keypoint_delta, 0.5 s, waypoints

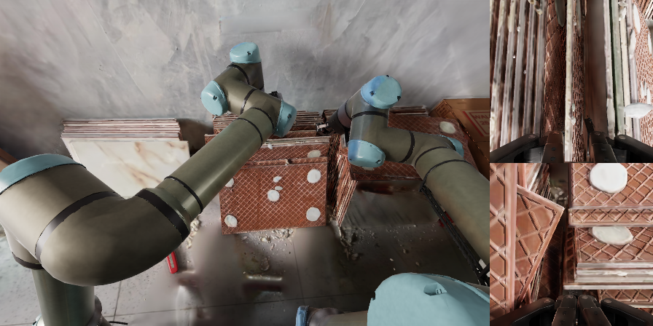R 303 617 504, -3 93 37, -100 0 -8, 0. L 72 636 494, 21 97 -10, 8 -12 -99, 21. Camera 858, 2 85 52, 100 -3 0

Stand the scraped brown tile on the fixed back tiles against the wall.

R500500500495500500504500500 L503499500501503521504497479
